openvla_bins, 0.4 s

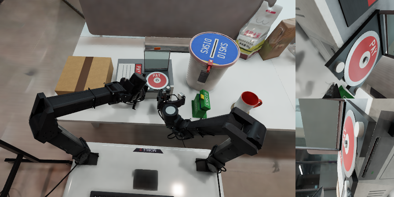R 65 -27 855, -20 -73 65, 5 66 75, 20. L -15 -42 857, 32 -14 94, 33 -91 -25, 0. Camera 864, 1 -54 -84

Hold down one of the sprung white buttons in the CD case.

125 138 152 145 122 128 55 134 126 130 128 128 128 0
